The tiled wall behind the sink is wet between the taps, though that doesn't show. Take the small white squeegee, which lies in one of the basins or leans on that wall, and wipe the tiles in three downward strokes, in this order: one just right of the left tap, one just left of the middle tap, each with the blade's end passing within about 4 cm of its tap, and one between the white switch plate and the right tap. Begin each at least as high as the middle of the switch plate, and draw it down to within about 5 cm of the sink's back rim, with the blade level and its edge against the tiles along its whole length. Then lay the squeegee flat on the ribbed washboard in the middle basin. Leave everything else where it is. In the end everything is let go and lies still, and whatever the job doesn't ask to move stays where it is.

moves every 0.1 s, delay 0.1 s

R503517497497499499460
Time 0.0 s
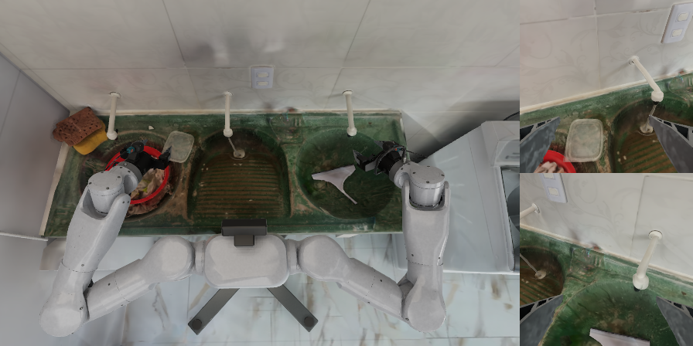C571 R590720348468559574592501539082e605707226 L421716349524556579596500471083e378703229

R506534494493498498460
R510553490490497498474
R512563489489495497492e500483501
R513568487488495497500e502483506
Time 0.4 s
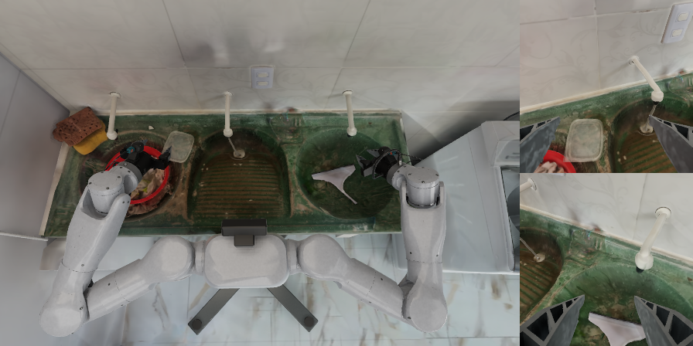C571 R592735346467566567590501543043e605705226 L421716349524556579596500471083e378703229

R513569487487495497500
R511568488487494497500
R510567488488494497500
R509567488488494497500
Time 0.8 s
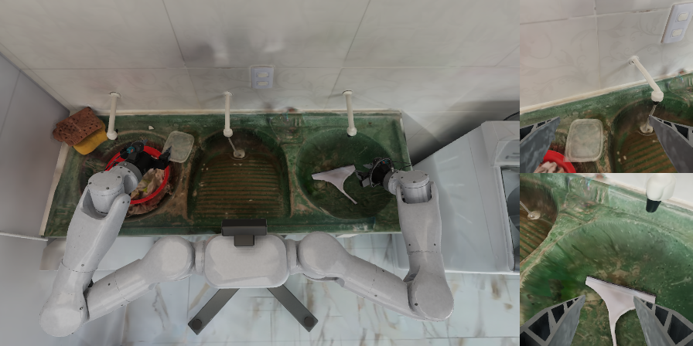C571 R598762341466578553587504550042e607701231 L421716349524556579596500471083e378703229

R510567488488494497500
R510566488488494497500
R510567487488494496500
R508564488489494496500
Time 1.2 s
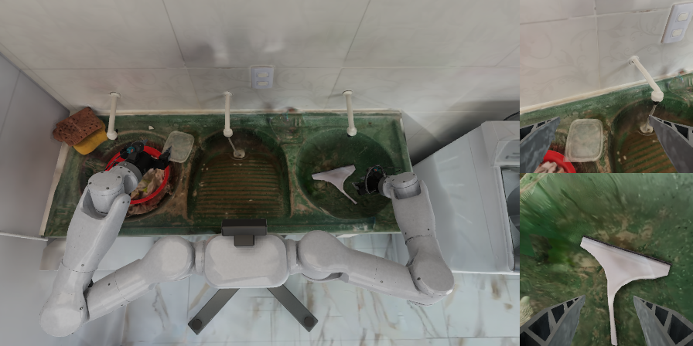C571 R604792335468588535582508556042e611702244 L421716349524556579596500471083e378703229

R507561490489494497500
R504549494492495498500
R499538497494497498500
R498520499497498499500
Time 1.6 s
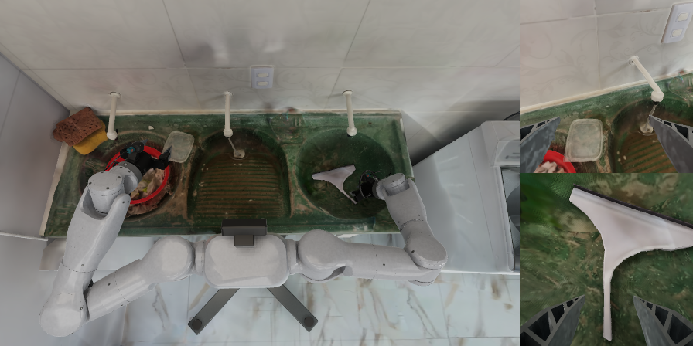C571 R607812333470593523579511560042e612706255 L421716349524556579596500471083e378703229

R497507500
hold
hold
hold
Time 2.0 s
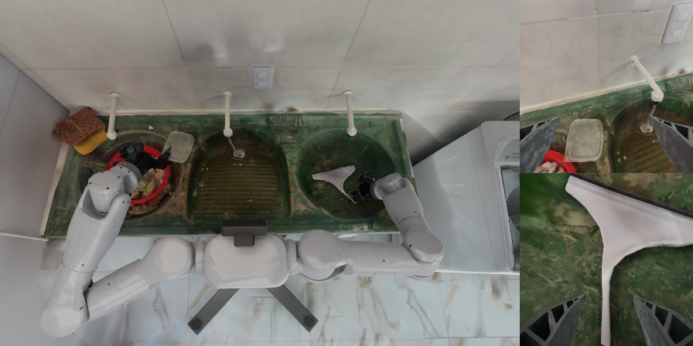C571 R606813333469593522579512561042e612708259 L421716349524556579596500471083e378703229

R495514503
R491527506501499501500
R488532506
R490530505
R491523505
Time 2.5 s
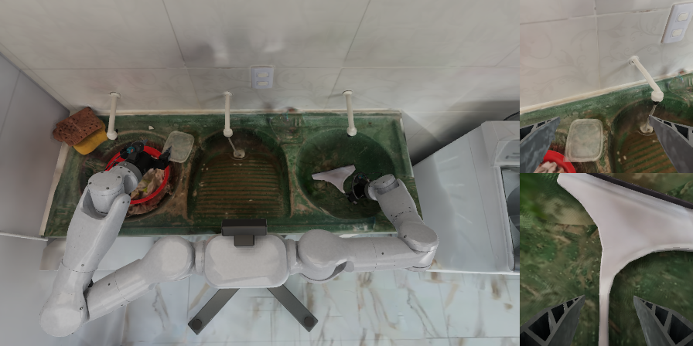C571 R603823335468592523578512561042e612711264 L421716349524556579596500471083e378703229

R493518504
R496509502500500500460
R499503500500500500460
R500500500501500500473
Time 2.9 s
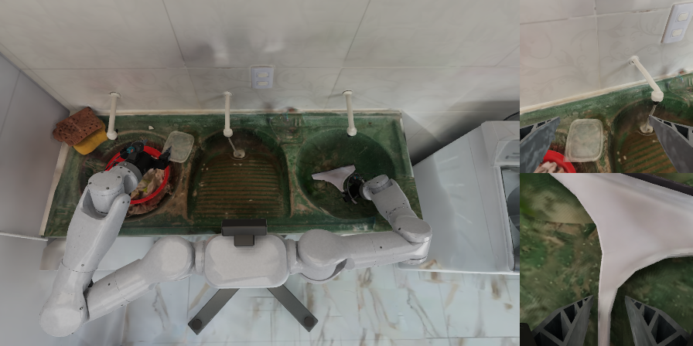C571 R601829336468592522578512561019e611714269 L421716349524556579596500471083e378703229

R500500500501500500481
R501500500500500500481
R501500500500500500481
hold
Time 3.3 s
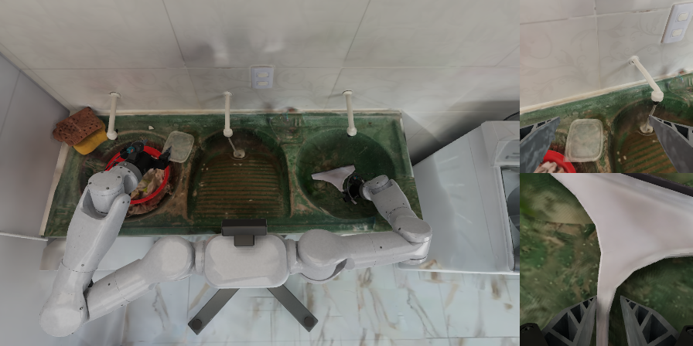C571 R601829336468592523578512562019e611713268 L421716349524556579596500471083e378703229

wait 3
R495488502501500503490 L500500500500500500460
R490476503502500507490 L500500500500500500460
R478463510505499515490 L508505500500503496474
R469457514507499521490 L516509501501506492493e504491494
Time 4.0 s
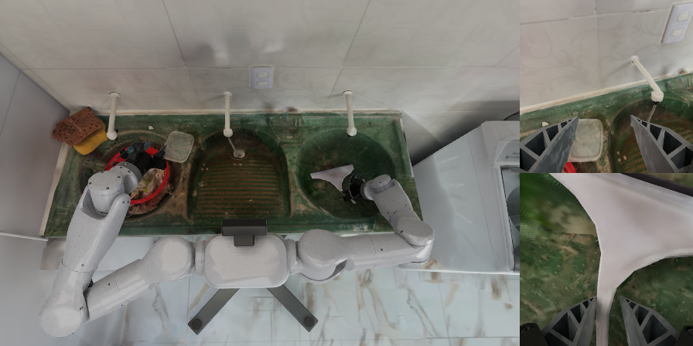C571 R597823337460589524576518562019e612712267 L422716349525556579595499470046e378703229

R461456517507499525490 L521516502500506487500e504490493
R457457517507499527490 L523522503499506483500
R454460518506499527490 L526523504499505481500
R450462517504499527490 L526523504499504480500
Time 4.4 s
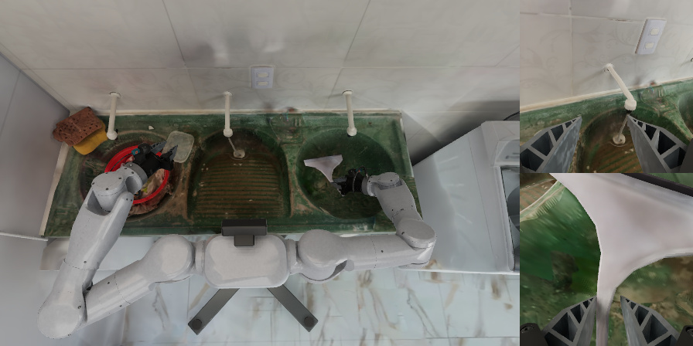C571 R578802344427561532563541566019e612712268 L432722351545545577589477461042e379701228

R448463518503499527490 L530523503498505479500
R448463517502499526490 L530524502498505479500
R447464517501500525490 L530523501499504479500
R445463516500500525490 L530523500499504480500
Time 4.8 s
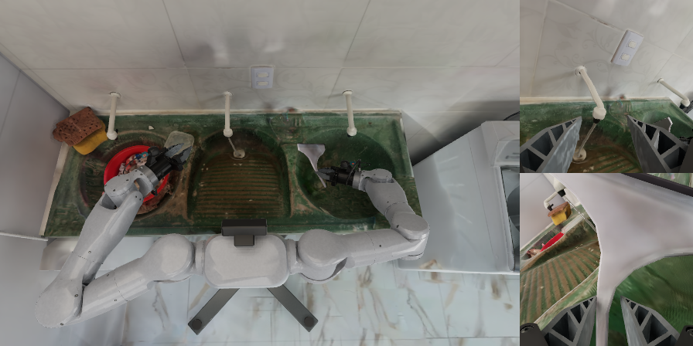C571 R558787352410528535544560567019e610716273 L444730352562528574575452455042e377702233

R444463515499499524490 L533523498500503480500
R445463516499500523490 L534523496500502479500
R445463516498500522490 L537525493501501479500
R445463515497500521490 L537525493502499480500
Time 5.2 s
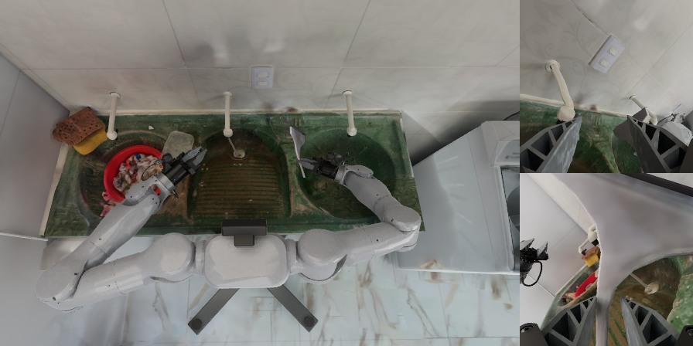C571 R539773358407501536526572565019e608720279 L456736352568507573559435452042e374704244

R445462515496500520490 L540526490501499480500
R445462515496501520490 L542526490501498480500
R445461514496501520490 L543527490501498480500
R444461513495501519490 L544527489501499481500
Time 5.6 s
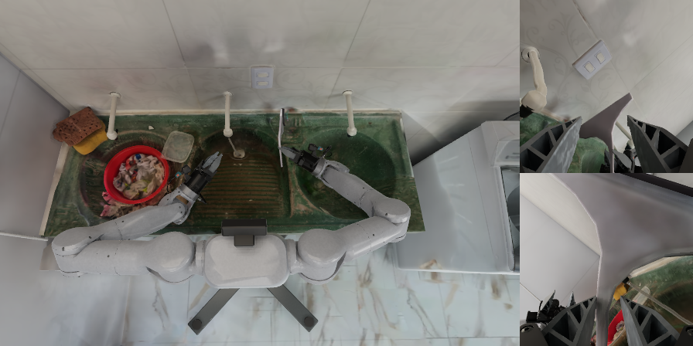C571 R516756367413474541504581559019e603726287 L472744350561480577537422450042e375715269

R447462513494501518490 L540524492500499483500
R450462512494501517490 L535519494500500485500
R461470509495501513490 L526511499500501489500e520546504
R469475505496500511490 L517507504499499491500
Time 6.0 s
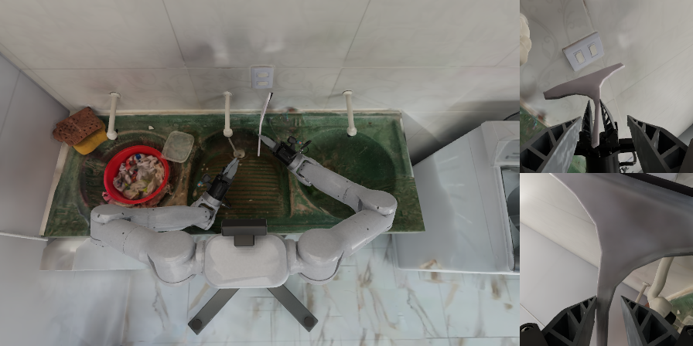C571 R498743373422459547487585551019e597731294 L486752348555467577520416449042e383732285

R484487502498500506490 L509502503500499495500
R493494498 L504501501
R499498500
R499497500
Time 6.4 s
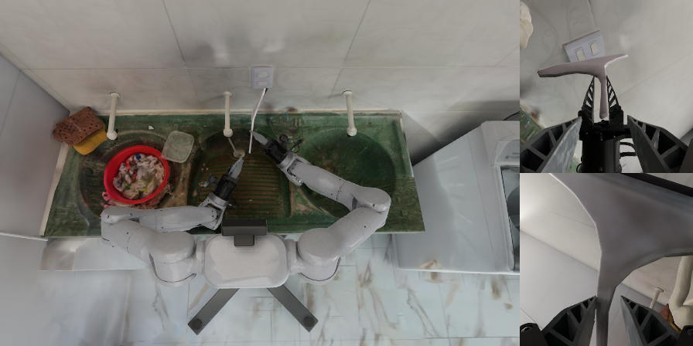C571 R494740373424457548483585550019e595733297 L488752349552465577517415450042e386738286

R499497500
R499498500
hold
hold
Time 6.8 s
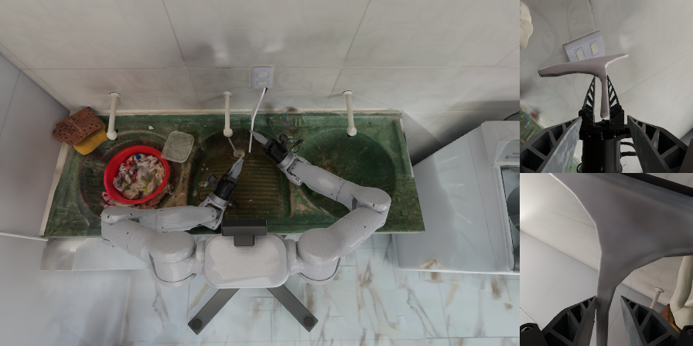C571 R494740373424456548483585550019e595733297 L488752349552465577517415450042e386738286

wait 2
L507495512499500501500
L514489524
L517483526
L517486524e511510507
L513490519e509513501
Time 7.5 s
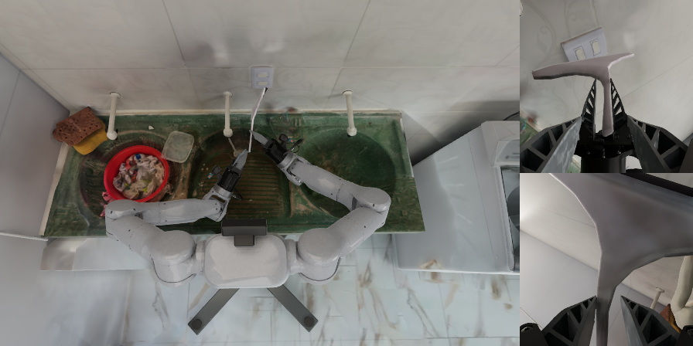C571 R494740373424456548483585550019e595733297 L493748357553466578518415451042e389739291

L508493515
L504497507499499500460
L502498502500500500460
L501498499500500500474
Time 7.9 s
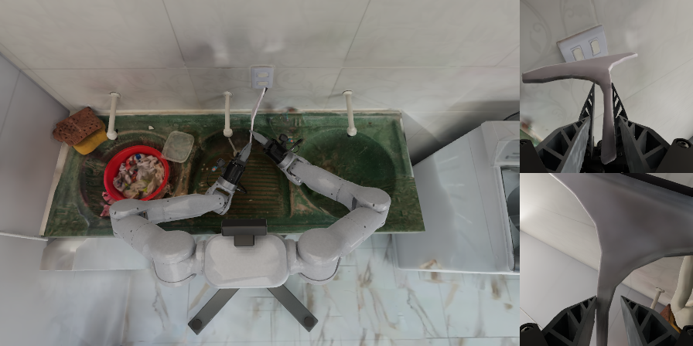C571 R494740373424456548483585550019e595733297 L496746362552466578518415451020e391742292

L501499499500500500488
L501499499500500500488
L500499499500501500488
hold
